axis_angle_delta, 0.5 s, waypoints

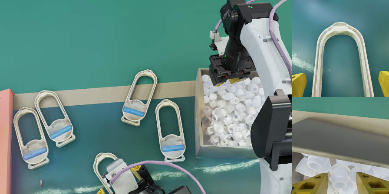R 444 -227 86, -5 0 -100, 13 -99 -1, 32. L 210 80 27, 65 41 -64, 53 -85 0, 85. Camera 57 24 806, 44 -4 -90, -9 -100 0

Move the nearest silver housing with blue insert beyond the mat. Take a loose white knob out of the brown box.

right position: -0.3 0.2 -0.3; rotation: -0.26 0.95 -0.15 1.1
left position: 0.4 0.2 -0.9; rotation: 0.28 -0.09 0.96 0.7; gripper: 8.5
